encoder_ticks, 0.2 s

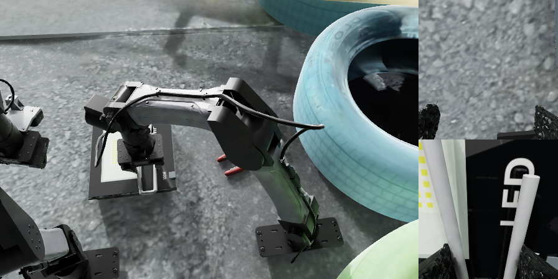R joints 59 120 98 -68 0 57, 206 83 79, -1 -1 -100, 1 -100 1, 52. L joints 18 71 65 -77 -2 30, 202 331 176, 12 7 -99, -22 -97 -10, 75. Camera -230 -11 850, 54 -8 -84, -14 -99 0
2719,3417,3164,1274,2047,2701,52,2249,2851,2791,1175,2030,2390,75

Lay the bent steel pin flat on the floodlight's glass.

2724,3429,3162,1278,2044,2717,11,2249,2851,2791,1175,2030,2390,76
